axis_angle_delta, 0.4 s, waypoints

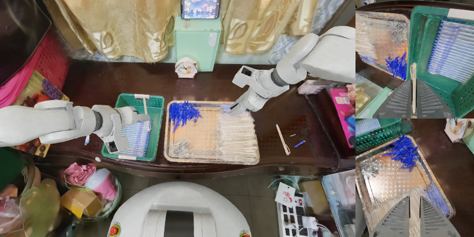R 602 -190 110, 10 29 -95, 91 -42 -4, 25. L 542 150 124, 47 -35 -81, -7 90 -43, 9. Camera 241 -4 722, 46 5 -89, 6 -100 -2

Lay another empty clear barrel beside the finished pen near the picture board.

right position: 5.7 -7.8 -3.9; rotation: -0.66 -0.23 0.72 28.8; gripper: 2.5
left position: -1.0 14.3 0.0; rotation: 0.76 0.63 -0.17 19.8; gripper: 0.6
